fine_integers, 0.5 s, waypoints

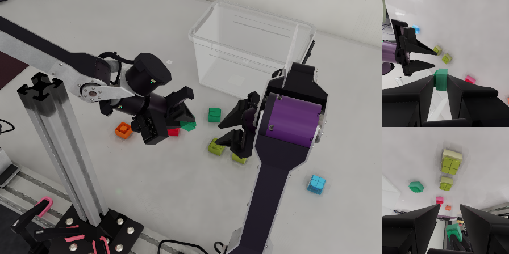R 296 -129 81, -14 71 -69, -97 -25 -6, 45. L 262 -61 126, 53 -48 -70, -30 66 -69, 20. Camera -206 -311 735, 57 30 -76, 46 -89 0
29590,-12855,8107,-19860,14976,7959,4531,26175,-6064,12575,-6935,24671,-9130,2010

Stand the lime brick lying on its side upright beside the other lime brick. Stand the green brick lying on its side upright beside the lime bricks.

26957,-7279,13121,-22631,10212,7995,4662,26186,-6075,12593,-6938,24661,-9150,0
